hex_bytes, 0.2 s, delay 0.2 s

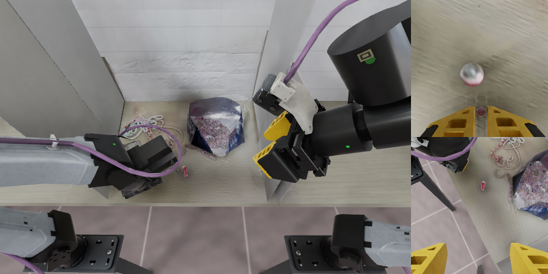R 96 265 191, -60 74 32, 47 0 88, 48. L -177 517 259, -12 90 41, 92 -6 39, 6. Camera 549, -1 78 62, 100 1 0

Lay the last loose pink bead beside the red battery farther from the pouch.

8008008008008008007887F47EC82E8437F8805F9A
